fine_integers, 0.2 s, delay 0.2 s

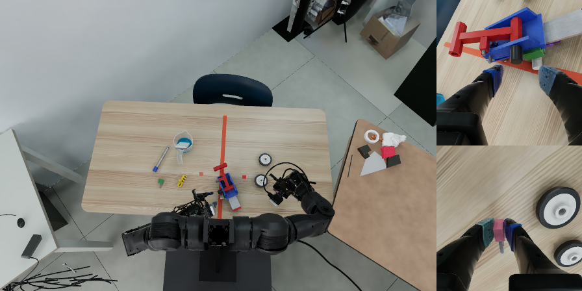R 210 -267 48, -3 21 -98, 64 75 14, 10. L 165 30 83, 58 -67 -46, -79 -34 -51, 39. Camera -41 -6 1324, 35 1 -94, 2 -100 -1
20956,-26730,4843,-10289,-28486,-2879,957,16501,3028,8345,19219,-17266,15556,3933

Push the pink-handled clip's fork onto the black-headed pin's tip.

21167,-24359,6317,-12851,-26331,-6229,0,17087,3106,8647,19686,-16724,14490,3984
